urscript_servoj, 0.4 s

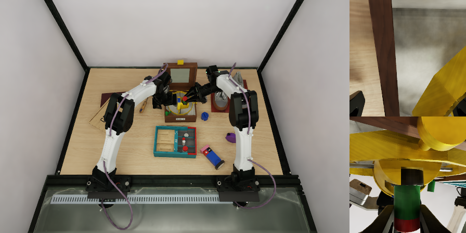R joints 11 131 105 -57 -58 87, 423 -76 121, -10 84 -53, -96 -22 -17, 25. L joints -28 134 109 -52 14 -32, 427 29 44, 9 -31 -95, 0 -95 31, 89. Camera -179 -1 961, 50 -1 -86, 0 -100 1
servoj([0.1931, 2.2784, 1.8327, -1.0030, -1.0044, 1.5242]) # right
rq_move(185) # right
servoj([-0.4859, 2.3460, 1.9107, -0.9008, 0.2409, -0.5507]) # left
rq_move(10) # left

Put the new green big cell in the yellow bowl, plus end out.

servoj([0.1890, 2.2950, 1.8379, -1.0100, -1.0432, 1.4838]) # right
rq_move(255) # right
rq_move(9) # left
